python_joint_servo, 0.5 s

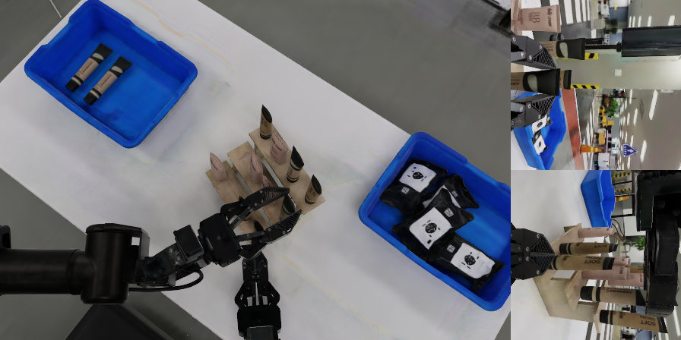R joints 16 -20 16 -98 -9 -9 21, 416 -75 57, 76 63 -19, 64 -77 0, 0. L joints -15 20 -53 -104 19 4 28, 503 -88 207, 90 -44 0, -44 -90 0, 37. Camera 309 -149 1027, 24 17 -96, 58 -81 0
right.servo_j([0.286, -0.357, 0.277, -1.707, -0.166, -0.154, 0.365])
right.gripper.move(0.000)
left.servo_j([-0.258, 0.346, -0.928, -1.824, 0.339, 0.074, 0.486])
left.gripper.move(0.037)

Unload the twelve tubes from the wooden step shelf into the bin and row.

right.servo_j([0.288, -0.359, 0.279, -1.701, -0.163, -0.140, 0.364])
left.servo_j([-0.259, 0.367, -0.925, -1.881, 0.353, 0.110, 0.503])
left.gripper.move(0.028)
